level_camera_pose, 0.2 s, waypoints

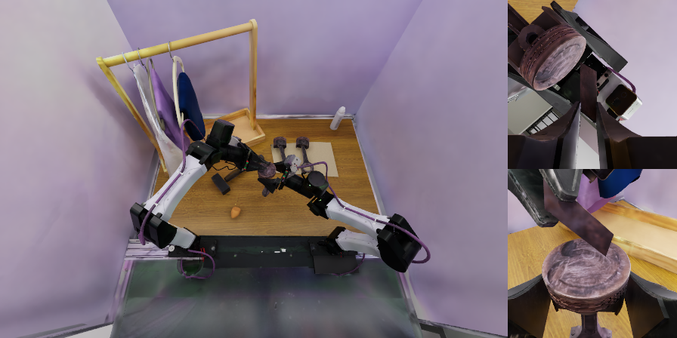R 45 725 390, -87 -9 48, 48 2 88, 71. L 35 650 382, 84 53 12, 37 -72 59, 16. Camera 976, 0 87 49, 100 0 0
R511681348413491548548502588071 L509662345584553512537428559016

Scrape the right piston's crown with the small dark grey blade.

R511681348413490548548502588030 L510663349585552511537428559000
